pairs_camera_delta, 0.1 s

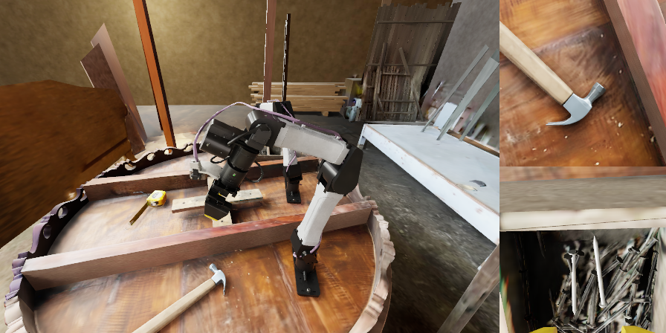R 76 -142 1385, 1 87 50, 100 2 -6, 25. L -91 97 568, -48 75 45, 9 -47 88, 94. Camera 663, 0 -88 -48

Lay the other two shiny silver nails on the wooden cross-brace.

R: position x=+1 y=+18 z=+12 rotation rx=+0.6 ry=-0.4 rz=+0.1 grip=-1
